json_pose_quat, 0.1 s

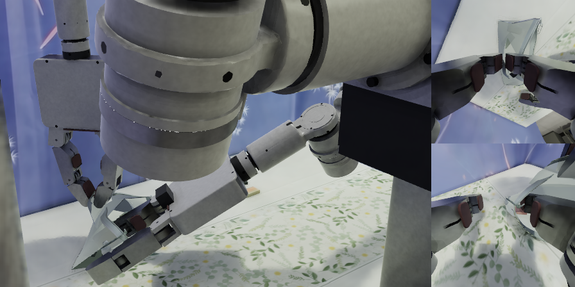R 461 294 35, 39 76 -52, 85 -51 -12, 100. L 576 244 78, -3 -2 -100, -79 -61 3, 18. Camera -342 628 582, 75 -55 -37, -59 -81 0
{"right": {"position": [0.461, 0.294, 0.035], "rotation": [0.284, -0.772, -0.404, -0.400], "gripper": 0.100}, "left": {"position": [0.576, 0.244, 0.078], "rotation": [0.016, 0.897, -0.441, -0.006], "gripper": 0.018}}

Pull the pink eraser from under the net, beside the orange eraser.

{"right": {"position": [0.462, 0.289, 0.035], "rotation": [0.282, -0.774, -0.403, -0.398], "gripper": 0.099}, "left": {"position": [0.575, 0.244, 0.077], "rotation": [0.017, 0.898, -0.439, -0.009]}}
